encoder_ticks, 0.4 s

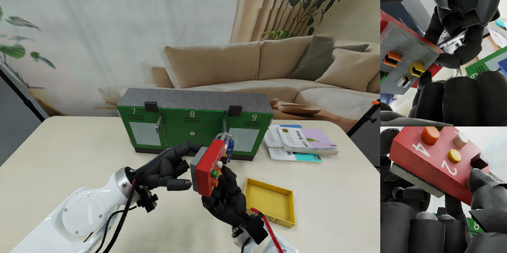R joints -87 -44 34 -104 114 -18 31, 370 -68 277, 54 -1 84, -38 -89 23, 22, tips -4 -136 189, -3 -165 188, -20 -127 109, -5 -129 101, 11 -124 92. L joints 89 -62 -63 -107 -4 -20 -20, 345 -29 286, -40 -89 23, 88 -44 -19, 73, tips -50 88 192, -43 173 193, -34 122 110, -15 126 104, -3 128 97. Camera 161 -12 613, 71 1 -70, 0 -100 -1
1063,1544,2438,863,3343,1841,2405,22,-4,-136,189,-3,-165,188,-20,-127,109,-5,-129,101,11,-124,92,3057,1348,1332,835,1999,1821,1825,73,-50,88,192,-43,173,193,-34,122,110,-15,126,104,-3,128,97

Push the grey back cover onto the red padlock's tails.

1063,1544,2436,862,3341,1844,2403,0,-4,-137,189,-4,-166,188,-20,-127,109,-5,-129,101,11,-124,92,3060,1363,1316,869,1949,1771,1806,76,-49,89,192,-43,173,193,-34,122,110,-15,126,104,-3,128,97
